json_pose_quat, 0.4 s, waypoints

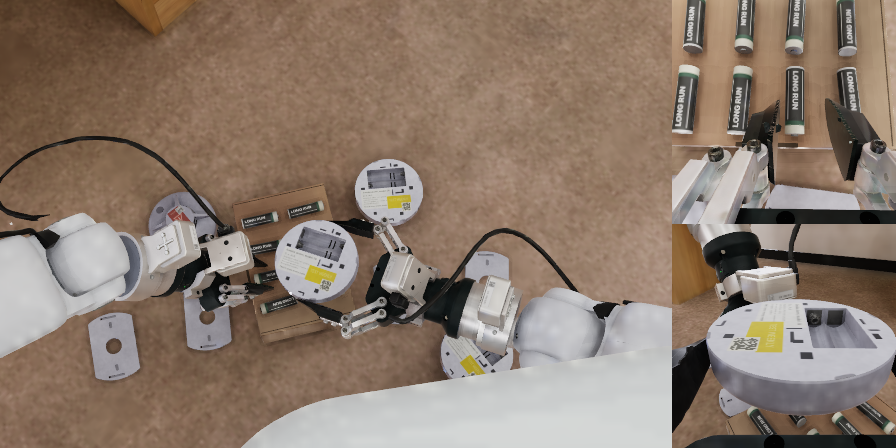R 365 24 216, 49 85 -17, 87 -50 1, 97. L 387 88 86, 4 -58 -82, -100 -7 1, 32. Camera 102 37 1192, 30 -5 -95, -16 -99 0
{"right": {"position": [0.365, 0.024, 0.216], "rotation": [0.320, -0.661, -0.384, -0.560], "gripper": 0.097}, "left": {"position": [0.387, 0.088, 0.086], "rotation": [0.208, 0.698, -0.649, 0.219], "gripper": 0.032}}

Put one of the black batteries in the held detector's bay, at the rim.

{"right": {"rotation": [0.319, -0.661, -0.385, -0.559], "gripper": 0.056}, "left": {"position": [0.392, 0.082, 0.072], "rotation": [0.205, 0.700, -0.647, 0.221], "gripper": 0.027}}
